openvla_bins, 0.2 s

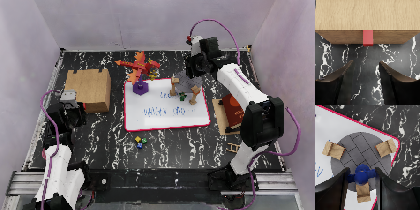R 153 -154 947, -33 -20 92, 89 -40 23, 41. L -342 35 915, -6 -49 87, 100 -5 4, 41. Camera 930, 1 -51 -86

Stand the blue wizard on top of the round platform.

126 131 132 129 128 128 0 128 128 128 128 128 128 118
